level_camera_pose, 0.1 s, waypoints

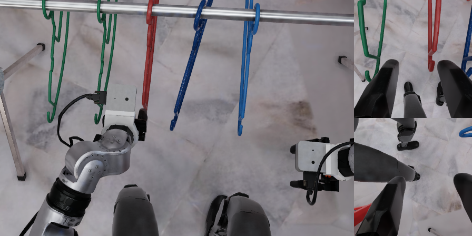R 222 938 99, -61 79 3, 7 2 100, 49. L -94 952 207, 6 79 60, 100 0 -10, 41. Camera 1706, 0 98 20, 100 0 0
R555734275439579503507502600049 L477738302506579560600500490041

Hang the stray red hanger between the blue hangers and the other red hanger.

R555734275439579503507502600050 L479738302507580560599499490040
